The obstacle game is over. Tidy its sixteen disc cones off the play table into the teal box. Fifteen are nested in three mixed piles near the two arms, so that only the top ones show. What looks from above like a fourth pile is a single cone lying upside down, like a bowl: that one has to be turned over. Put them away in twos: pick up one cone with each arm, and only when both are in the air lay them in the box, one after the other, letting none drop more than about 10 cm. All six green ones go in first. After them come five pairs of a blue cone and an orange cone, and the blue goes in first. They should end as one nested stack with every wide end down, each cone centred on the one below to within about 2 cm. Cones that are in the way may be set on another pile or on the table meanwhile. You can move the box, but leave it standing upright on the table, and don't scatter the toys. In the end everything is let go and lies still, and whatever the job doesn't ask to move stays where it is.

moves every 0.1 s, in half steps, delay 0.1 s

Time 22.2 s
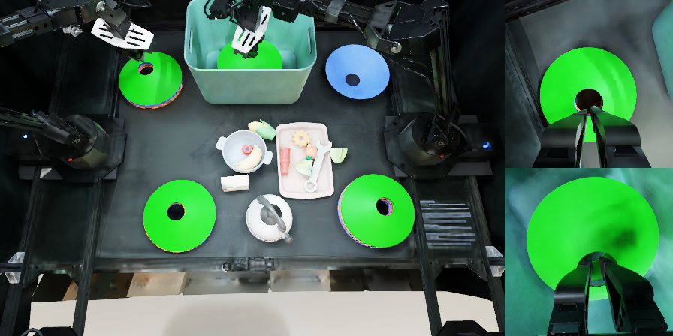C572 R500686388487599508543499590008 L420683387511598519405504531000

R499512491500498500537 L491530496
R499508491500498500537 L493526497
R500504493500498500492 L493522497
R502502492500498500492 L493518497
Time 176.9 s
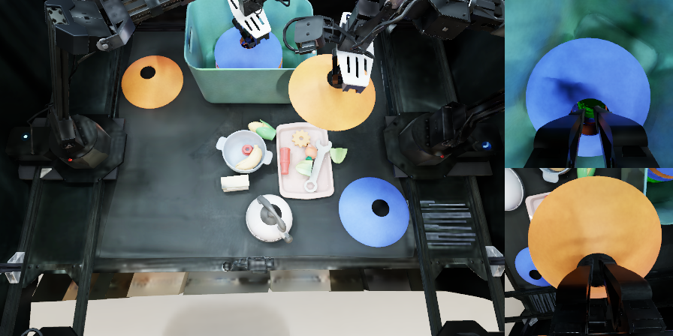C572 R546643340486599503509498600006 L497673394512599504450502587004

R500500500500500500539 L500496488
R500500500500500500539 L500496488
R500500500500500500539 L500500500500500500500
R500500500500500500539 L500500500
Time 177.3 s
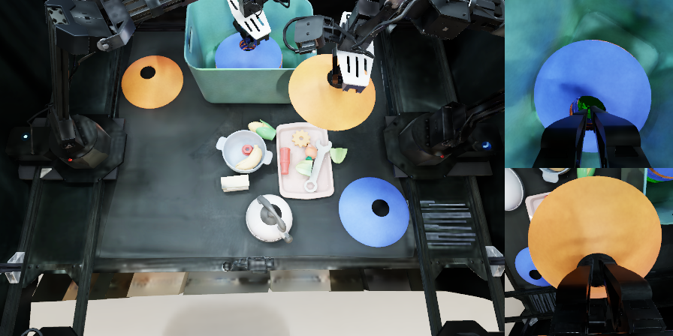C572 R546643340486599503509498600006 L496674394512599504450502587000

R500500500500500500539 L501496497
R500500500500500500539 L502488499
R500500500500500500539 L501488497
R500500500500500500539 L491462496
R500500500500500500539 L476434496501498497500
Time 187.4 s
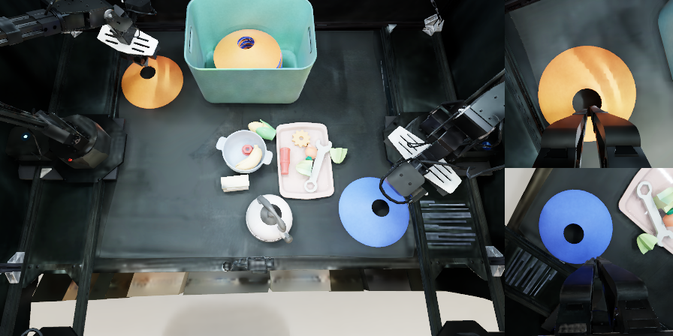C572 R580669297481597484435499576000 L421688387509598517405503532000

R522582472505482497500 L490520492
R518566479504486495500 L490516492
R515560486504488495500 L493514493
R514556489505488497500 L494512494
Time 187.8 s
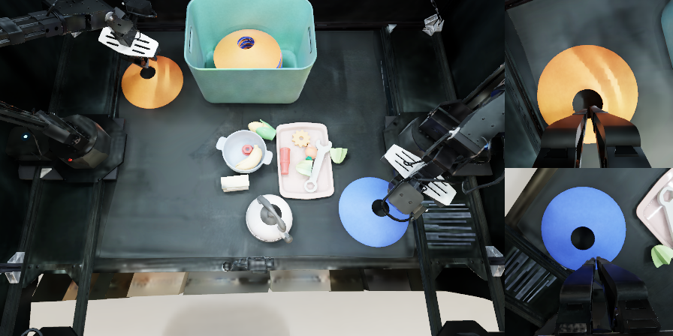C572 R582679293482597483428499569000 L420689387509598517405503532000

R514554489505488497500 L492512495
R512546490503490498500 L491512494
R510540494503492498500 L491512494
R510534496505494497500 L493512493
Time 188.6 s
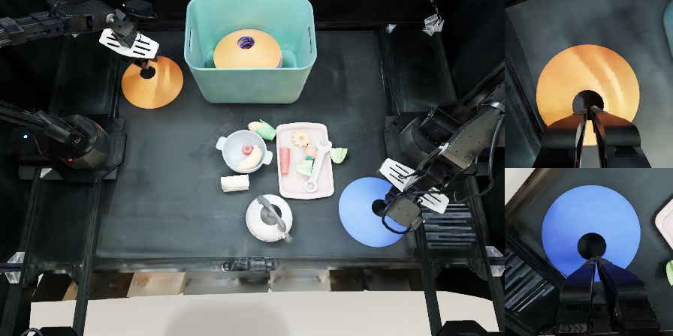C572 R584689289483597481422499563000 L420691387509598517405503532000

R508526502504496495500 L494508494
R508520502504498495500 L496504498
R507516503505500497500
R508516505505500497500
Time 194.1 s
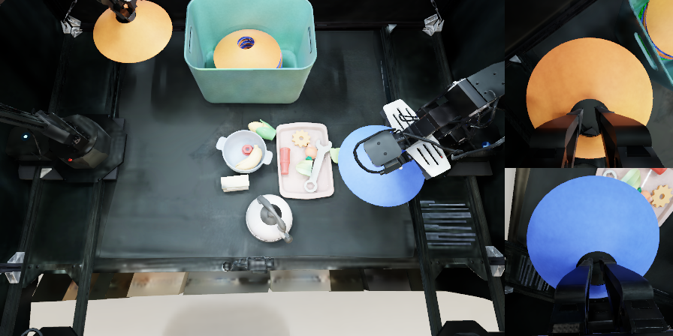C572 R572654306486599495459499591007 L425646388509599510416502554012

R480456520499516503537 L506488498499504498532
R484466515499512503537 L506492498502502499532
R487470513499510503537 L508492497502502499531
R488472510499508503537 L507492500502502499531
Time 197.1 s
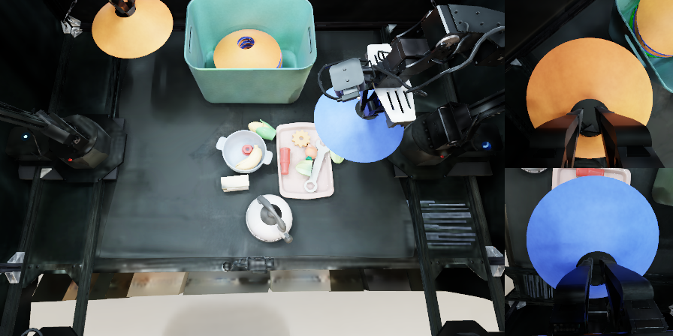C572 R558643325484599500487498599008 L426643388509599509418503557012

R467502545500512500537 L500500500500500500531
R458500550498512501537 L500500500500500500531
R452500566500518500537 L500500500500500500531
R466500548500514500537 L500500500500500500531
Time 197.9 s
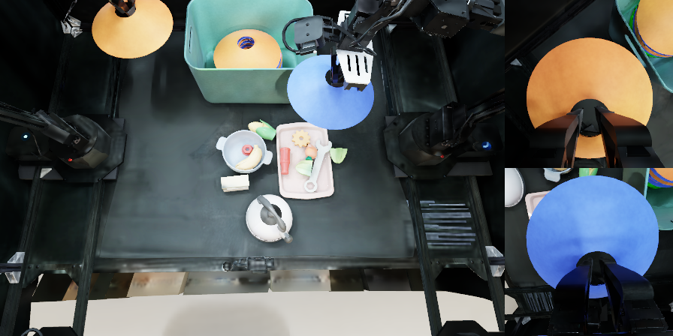C572 R544643343485599502505498600008 L426643388509599509418503557012

R467498545501512502537 L500500500500500500531
R459496552501512502537 L500500500500500500531
R455498567500518500537 L500500500500500500531
R470500550500512500537 L500500500500500500531
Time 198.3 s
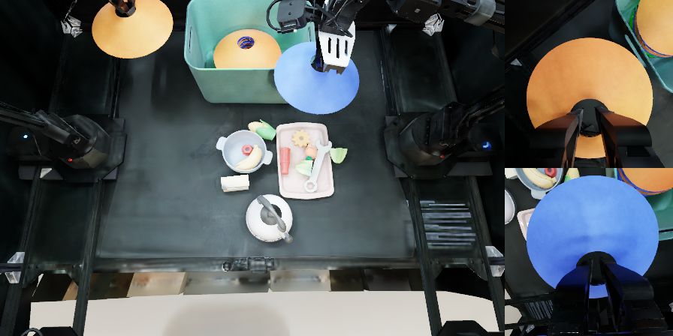C572 R537643351485599504513498599008 L426643388509599509418503557012

R471498547500512500537 L500500500500500500531
R462496552501514502537 L500500500500500500531
R455496564501518502537 L500500500500500500531
R472494546499514503537 L500500500500500500531
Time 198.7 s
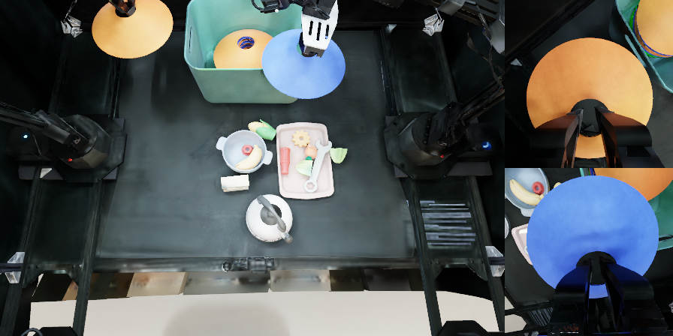C572 R530644360485599505521498598008 L426643388509599509418503557012

R472496546498514501537 L500500500500500500531
R463494554500516500537 L500500500500500500531
R454494565501518502537 L500500500500500500531
R471492544501512502537 L500500500500500500531
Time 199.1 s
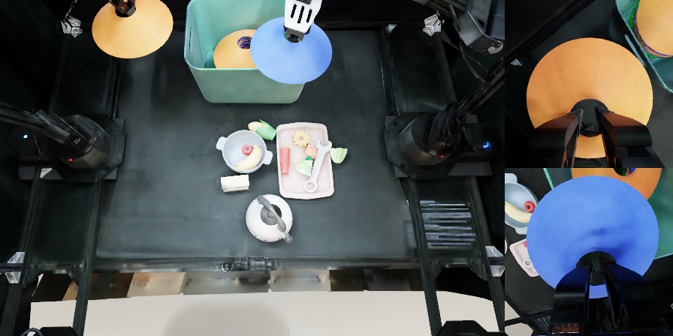C572 R523644369486599506529499596008 L426643388509599509418503557012

R472492546501514502537 L500500500500500500531
R463492554501516502537 L500500500500500500531
R456494566501520502537 L500500500500500500531
R475492547501514502537 L500500500500500500531
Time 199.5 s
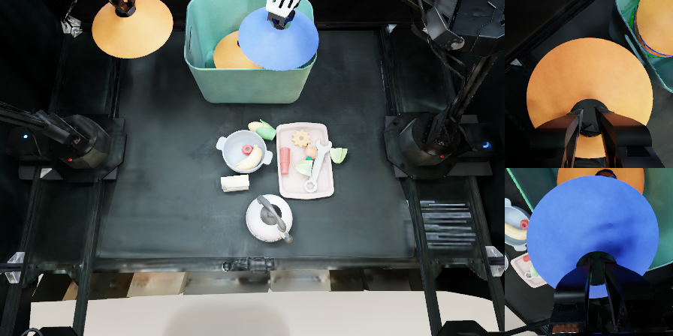C572 R516644378487599507537499593008 L426643388509599509418503557012

R471506537501510502537 L500500500500500500531
R460518535501510502537 L500500500500500500531
R452530540501510502537 L500500500500500500531
R458540531501506502537 L500500500500500500531
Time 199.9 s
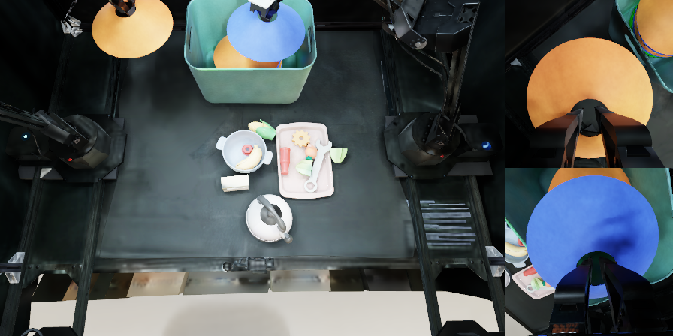C572 R509648385487599507542499591008 L426643388509599509418503557012

R462548519501502502537 L500500500500500500531
R464550511502500503537 L500500500500500500531
R474528504502500503537 L500500500500500500531
R484526501502500503537 L500500500500500500531
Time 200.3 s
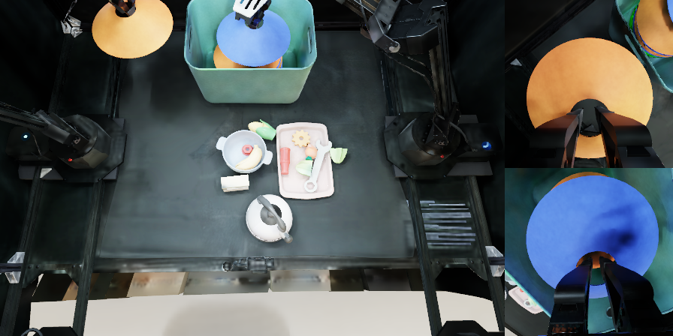C572 R502659389488599507543499590008 L426643388509599509418503557012

R488526496501500502537 L500500500500500500531
R491526494501500502537 L500500500500500500531
R495522492501500502537 L500500500500500500531
R496516490501500502537 L500500500500500500531
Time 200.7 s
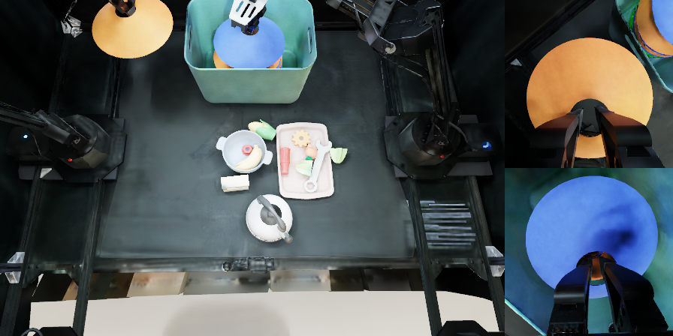C572 R500665390487599508543499590008 L426643388509599509418503557012

R497508492501500502537 L500500500500500500531
R497502492501500502536 L500500500500500500531
R497502492501500502536 L500500500500500500531
R497504492501500502536 L500500500500500500531
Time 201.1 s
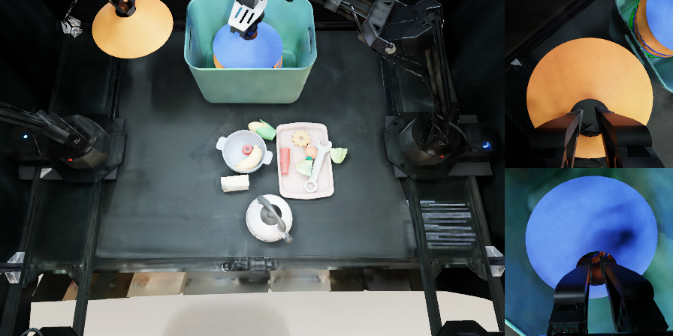C572 R499669390487599508543499590008 L426643388509599509418503557012

R497504492500500500536 L500500500500500500531
R499500491500500500491 L500500500500500500531
R502498492500500500491 L500500500500500500531
R502492492501500502495 L500500500500500500531
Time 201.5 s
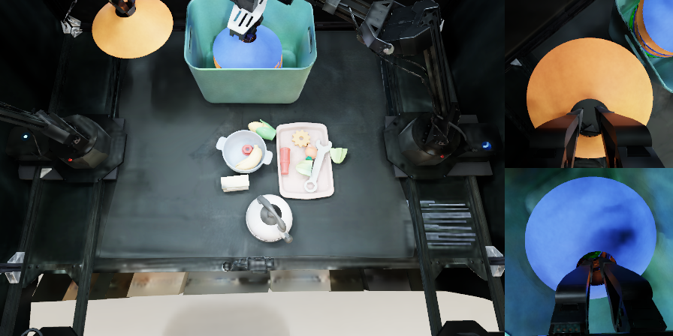C572 R499671390488599507543499590003 L426643388509599509418503557012

R502488492 L500500500500500500531
R500486493 L500500500500500500531
R501484490 L500500500500500500531
R500500500500500500500 L500500500500500500531
L500500500500500500531
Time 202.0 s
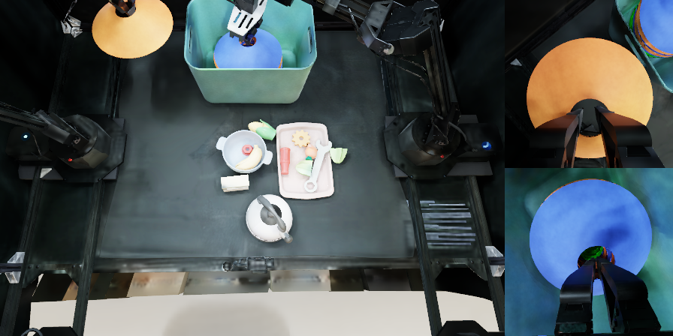C572 R499672390488599507543499590000 L426643388509599509418503557012

L500500500500500500531
L500500500500500500531
R512472497 L500500500500500500531
R524446489 L500500500500500500531
R527432487 L500500500500500500531
R542426480 L500500500500500500531
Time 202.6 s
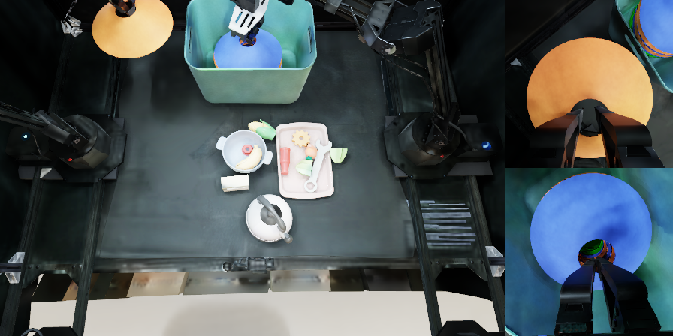C572 R501670389489599507543499590000 L426643388509599509418503557012

R554430473 L500500500500500500531
R560434471 L500500500500500500531
R562438470503500505514 L529500501500506500531
R565442468502500503512 L559500503500512500531
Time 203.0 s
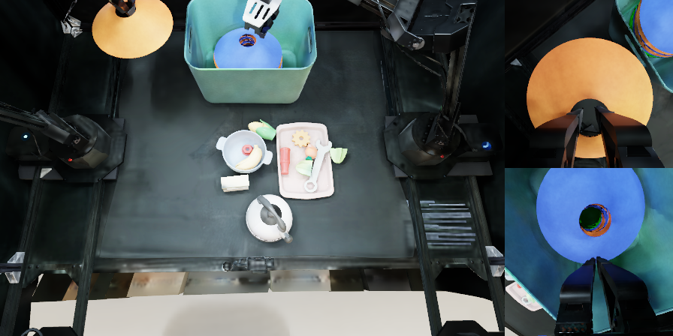C572 R509660384489599507543499590002 L427643388509599509418503557012

R563444469502500503509 L577500501500516500531
R565448468501500502530 L581500501502516499531
R568452469501500502530 L581498501502514499531
R568454469501500502517 L578498503502514499531
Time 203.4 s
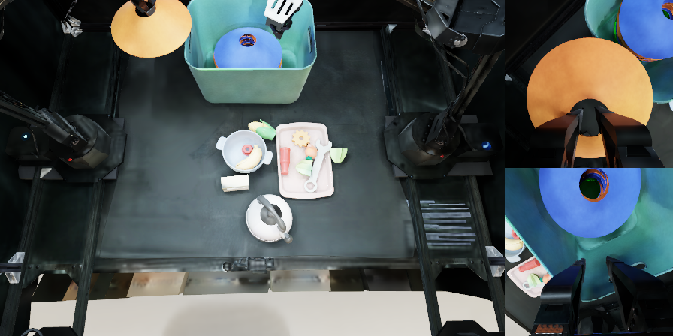C572 R520651379487599508543498590032 L440643389510599508424503565012

R571472467500500500524 L579498502500514500531
R576486463500500500522 L580496503500514500531
R575494465500500500512 L578496503500514500531
R576502466 L578494500501516497531
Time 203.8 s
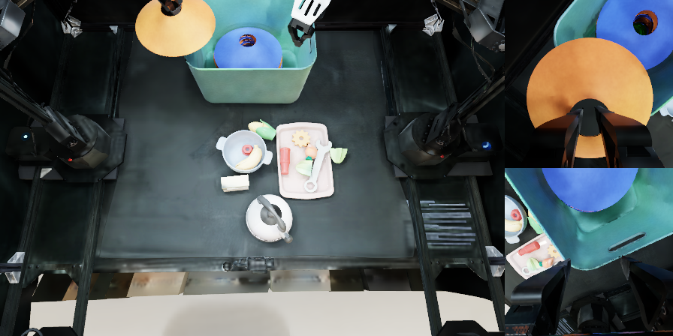C572 R532646373487599508543498590062 L454643390510599507430502572012

R576512466 L580496499501516497531
R573516466 L578496500502516499531
R554516477 L580498499502518499531
R534512486 L580498499501518497531
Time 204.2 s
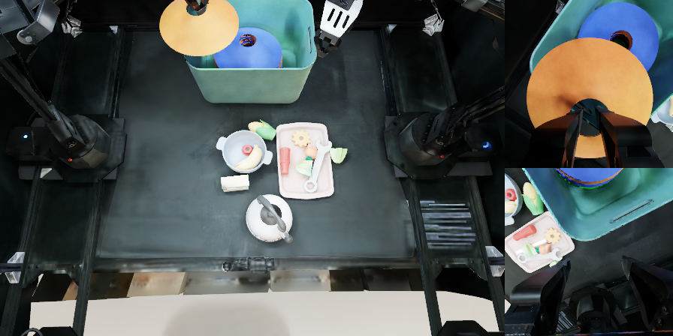C572 R545647367486599509543498590063 L468644391511599506437502578012

R523512492 L577498501501518497531
R521512492 L573508503501514497531
R522514493 L572520502501512497531
R519514493 L567522500502510499531
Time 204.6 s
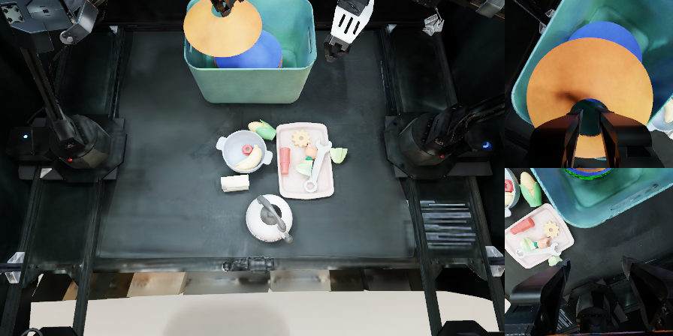C572 R549647365486599509543498590063 L482647392512599505445503583012

R517512494 L555536501502508499531
R520514494 L544546503501506497531
R520512494 L537548505501504497531
R512512497 L522528505501502497531
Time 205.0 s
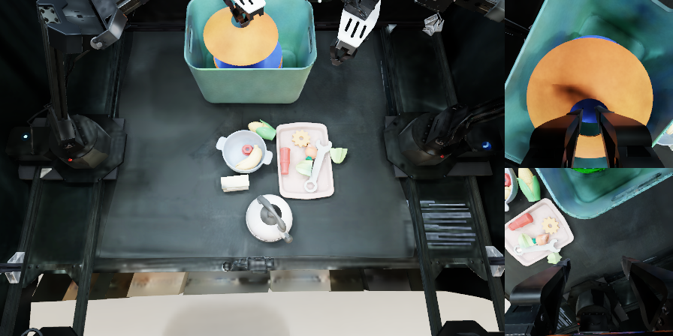C572 R552648363485599509543498590063 L493655393511599504449503586012

R511512498 L512526500501502497531
R511512498 L506524498501502497531
R511512498 L503526498501500497531
R511512498 L503522498502500499531
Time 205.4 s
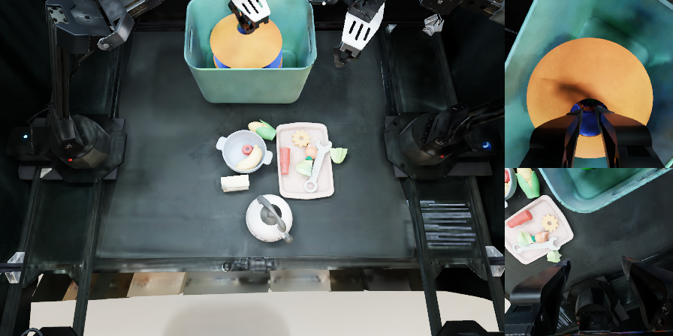C572 R554649362485599509543498590063 L495662394512599504449503586012

R509512499 L502516496502500499531
R507510500 L501512494502500499531
R506510501 L500510496499500498531
R506510501 L499508498499500498531
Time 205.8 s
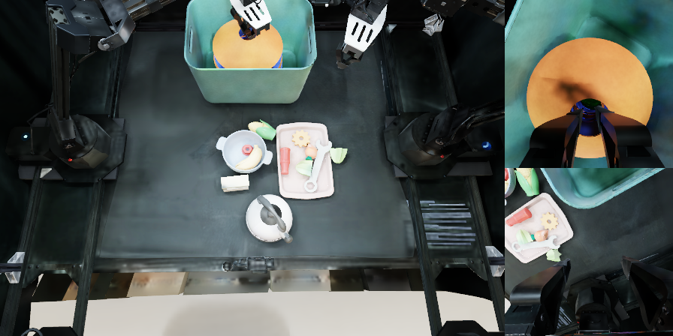C572 R555649362485599509543498590063 L496667394512599504450502586012

R506512501 L501508497500500500531
R504510500 L500504496502500499531
R504510502 L498500494502500499486
R503510501 L497498495501500497486
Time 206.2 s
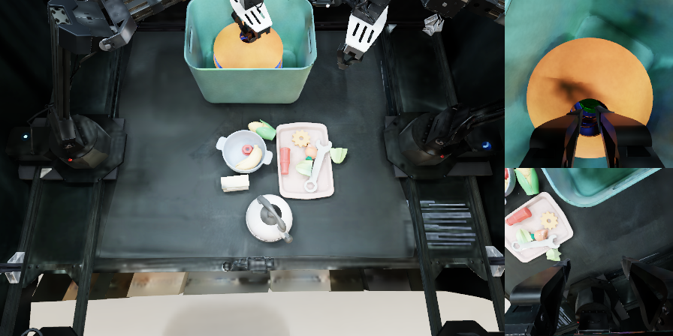C572 R555649362485598509543498590063 L496669394512599504450503586011

R501512502 L498492497501500497491
R502510503 L498486497
R501508502 L497484495
R500500500500500500500 L500500500500500500500
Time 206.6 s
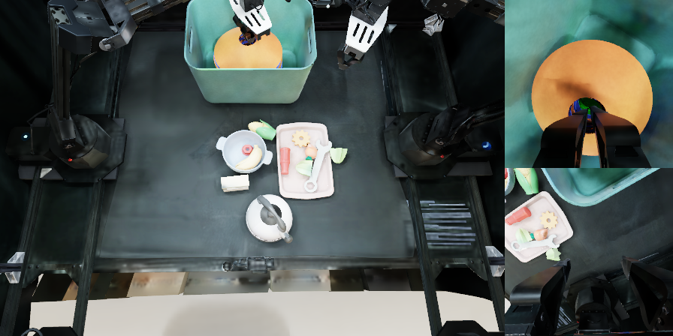C572 R555649362485599509543498590063 L497671394512599504450503586000

R500500500
hold
L500496500
L500494500
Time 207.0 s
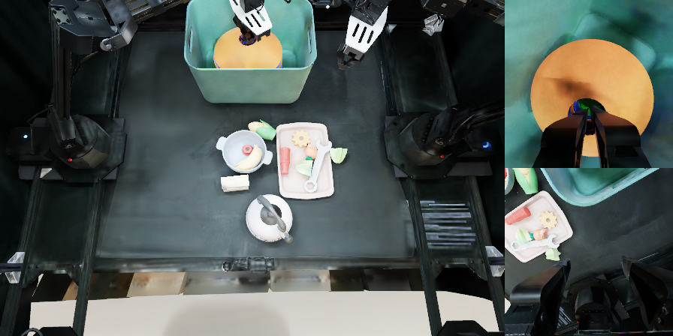C572 R556650362486599509543498590063 L497671394511599504449503586000

L500494500
L483460487
L464424478
L434404459502502496500
L413402449504502495500
L404410445504502495526
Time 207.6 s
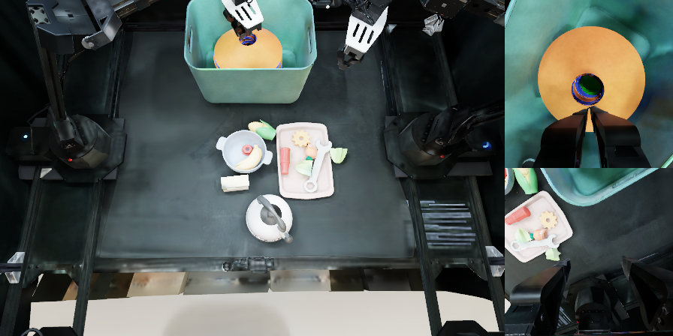C572 R556650362486599509543498590063 L489661390511599504450503586000

L404416442502502496526
L410438448502502499540
L420460452500502500537
L424476456501502502524
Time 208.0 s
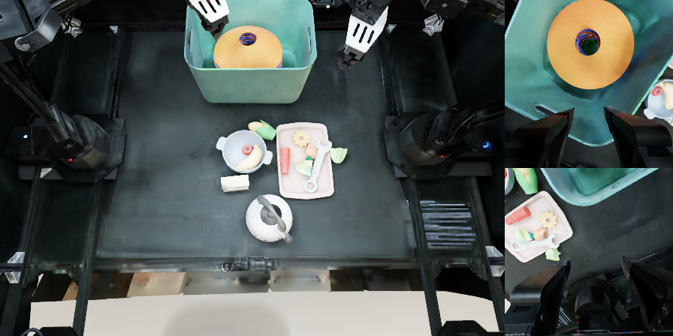C572 R556650362486599509543498590063 L474648381514599505450503587043

L447488469499500503508
L449502468499502503505
L439512463
L432514460
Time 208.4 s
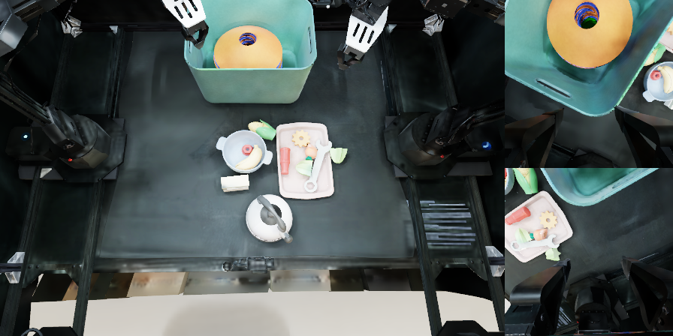C572 R556650362486599509543498590063 L463645374514599505451502587061

L449512471
L456514476
L462518477
L464516480
